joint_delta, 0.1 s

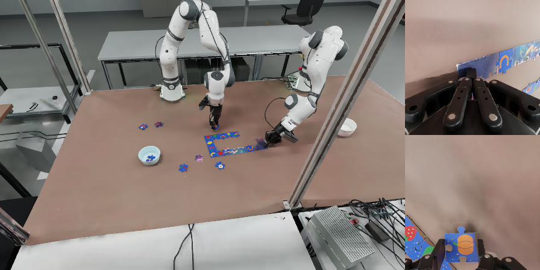R joints 85 25 -47 -140 42 152 125, 400 -266 38, 1 1 -100, -85 53 0, 44. L joints -20 56 -22 -87 -29 157 -6, 587 7 16, 1 -57 -82, 1 -82 57, 0. Camera 1492 -486 987, -73 9 -68, 12 99 0

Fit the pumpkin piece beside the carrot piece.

R464531545568463472473489 L498507503508502498498499
